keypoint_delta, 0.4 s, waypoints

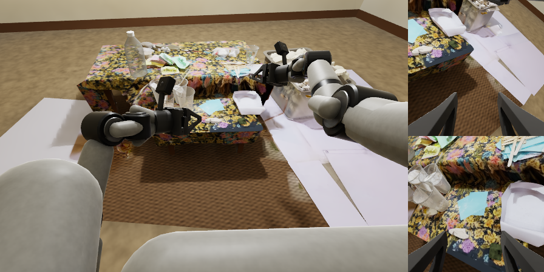R 219 407 702, -56 53 64, 83 39 40, 56. L -28 381 433, 70 41 58, 71 -41 -57, 42. Base. Camera 633, 1 72 69, 100 -1 0

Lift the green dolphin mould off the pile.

R500500500497498498504502502 L500500500497502503503498497 B519506500
